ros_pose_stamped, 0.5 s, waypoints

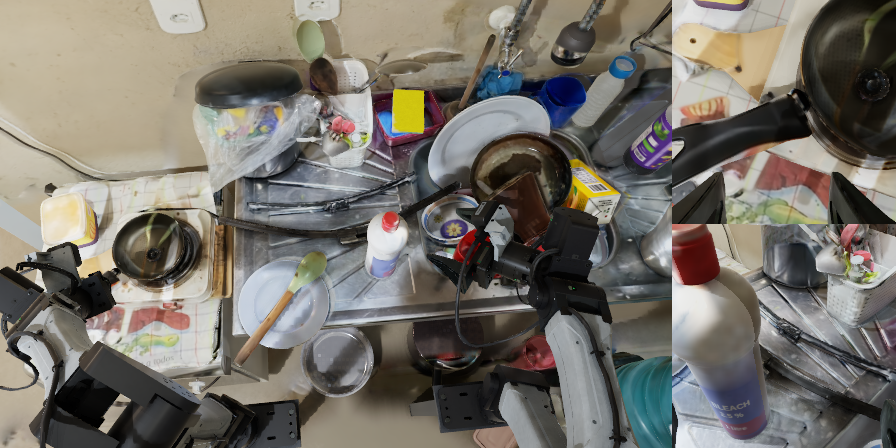R 263 -159 188, 59 72 -35, 77 -64 -2, 97. L 263 490 82, 53 17 -83, 31 -95 1, 49. Camera 3 46 884, 40 -2 -92, -9 -100 -1
right_pose: {position: {x: 0.2631, y: -0.1586, z: 0.1880}, orientation: {x: -0.747, y: -0.345, z: -0.511, w: 0.247}}
right_gripper: {position: 0.0969}
left_pose: {position: {x: 0.2627, y: 0.4898, z: 0.0822}, orientation: {x: -0.946, y: -0.152, z: -0.285, w: 0.043}}
left_gripper: {position: 0.0495}

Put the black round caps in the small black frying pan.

right_pose: {position: {x: 0.2630, y: -0.1585, z: 0.1882}, orientation: {x: -0.747, y: -0.346, z: -0.512, w: 0.247}}
right_gripper: {position: 0.0979}
left_pose: {position: {x: 0.1224, y: 0.5579, z: -0.0066}, orientation: {x: -0.922, y: -0.123, z: -0.364, w: 0.039}}
left_gripper: {position: 0.0504}
